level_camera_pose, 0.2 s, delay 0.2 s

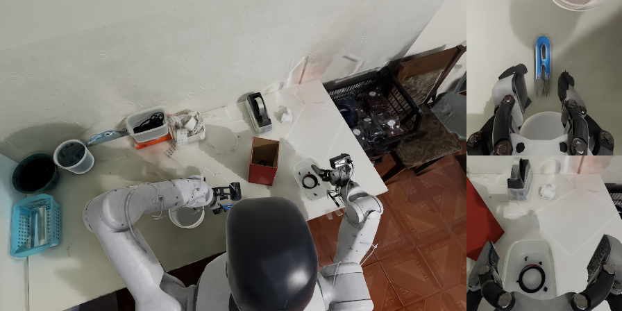R 359 1000 448, -33 28 90, 94 -1 34, 120. L -60 1135 301, 37 93 5, 13 0 -99, 37. Camera 1188, -1 91 42, 100 1 0
R590750362467528590594499534120 L485784325537593505513500401037

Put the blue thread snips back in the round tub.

L485786325537593505513500401038
